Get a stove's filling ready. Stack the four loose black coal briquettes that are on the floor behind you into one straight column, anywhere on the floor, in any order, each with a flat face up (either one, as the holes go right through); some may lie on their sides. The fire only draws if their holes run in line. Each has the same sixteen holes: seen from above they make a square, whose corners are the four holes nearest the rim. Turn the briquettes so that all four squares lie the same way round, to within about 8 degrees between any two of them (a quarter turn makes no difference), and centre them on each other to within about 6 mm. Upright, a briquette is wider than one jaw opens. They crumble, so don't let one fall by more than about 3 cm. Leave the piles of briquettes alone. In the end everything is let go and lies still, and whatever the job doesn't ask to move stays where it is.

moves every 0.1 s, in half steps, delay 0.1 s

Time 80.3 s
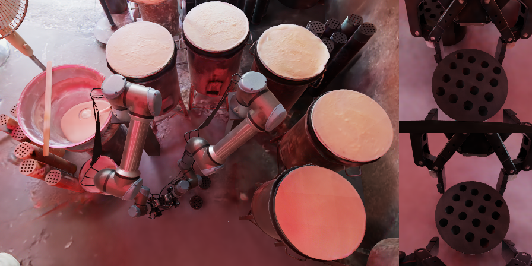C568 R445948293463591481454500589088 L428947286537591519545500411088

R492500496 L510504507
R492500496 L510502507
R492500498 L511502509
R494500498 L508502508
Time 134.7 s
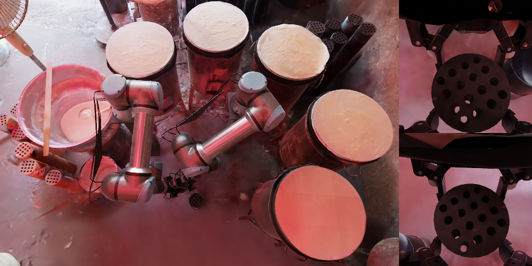C568 R475911318460591485465500594082 L460910313539591515535500406085

R510454491500504500490 L514452495
R508462494 L512462497
R508462492 L512462495
R509462489 L514462495
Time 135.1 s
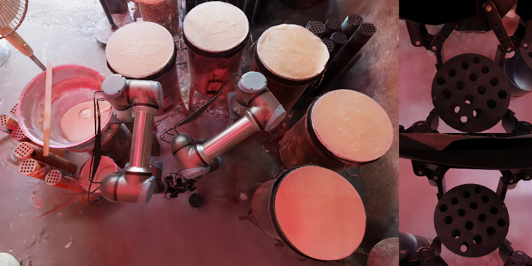C568 R476905317460591485466500594082 L461905312539591514534500406085

R511460489 L516460493
R513458487 L518458493502502498490
R513458487500502500490 L518456491
R513456487 L518456491
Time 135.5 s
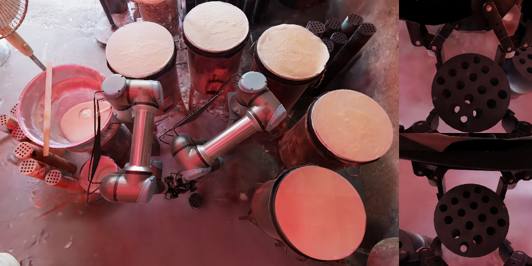C568 R478901316460591486466500594082 L463901311539591514533500406085

R515456485 L518456491502504500490
R515456485502504500490 L520456491
R511466489 L516464493
R515468485 L520468491
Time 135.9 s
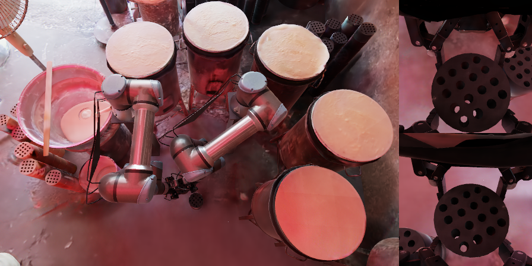C568 R480895314460591486467500595081 L464895309539591513532500405085

R517472483 L521470489
R521472481 L525470485
R525472477 L529470482500502498490
R527472477500502498490 L531470480
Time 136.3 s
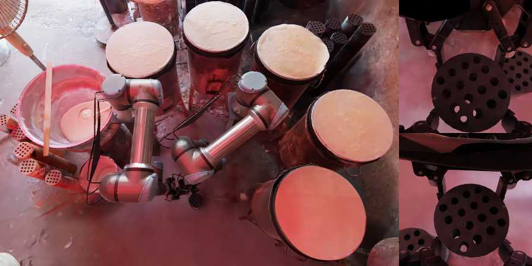C568 R482891312460591487468500595081 L466891307539591513532500405085

R527470475 L531468480
R527470475 L531468480
R527470475500502500490 L531468480502502500490
R521478481 L525476487
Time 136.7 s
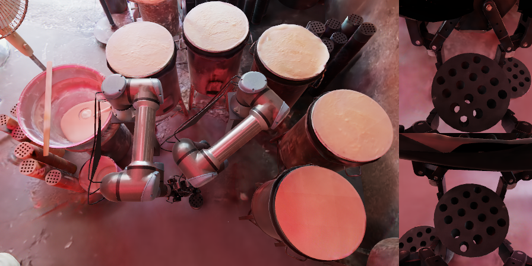C568 R484888309460591487469500595081 L469888304540591512531499405085

R523486479 L527484485
R527492477 L531490482502502500490
R529496472502502500490 L535494478
R532498470 L537496474
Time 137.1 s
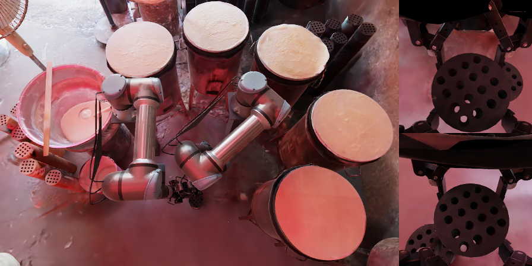C568 R488885306460591487470500595081 L472885301539591512530500405084

R534498468 L539498472502502498490
R534498466500502500490 L539498472
R534500466 L538498470
R532500466 L537498472
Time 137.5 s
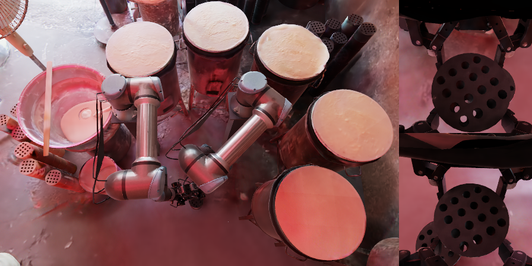C568 R492885302460591488470500595081 L477885297540591512529500404084

R529500472 L533498476500502500490
R525504475 L531502478
R523508477500502500490 L527506481
R521510479 L525510483
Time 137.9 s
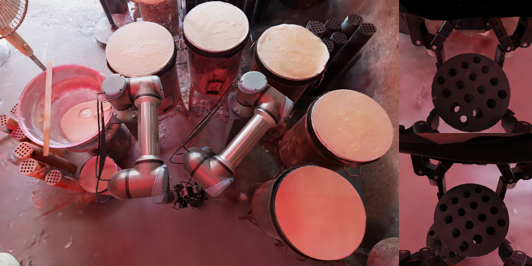C568 R495885299460591487471500596081 L480885294540591512529500404084

R519512481 L525510485
R517512483 L523512487
R515514485 L521512489
R513514487 L520512491
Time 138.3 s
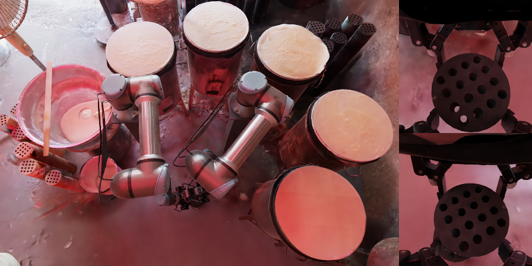C568 R498886295460591487471501596081 L482886291539591511528499404084

R511512489 L518512493
R512512491 L518510495502502498490
R510510493 L516510497
R510510495 L516510499
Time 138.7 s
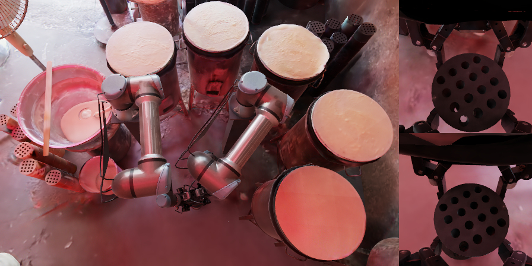C568 R499887294459591487471501596081 L484887289540591511528499404084

R508510496 L514508499
R508510496 L514508499
R506508496 L512508499
R506508498 L512508501
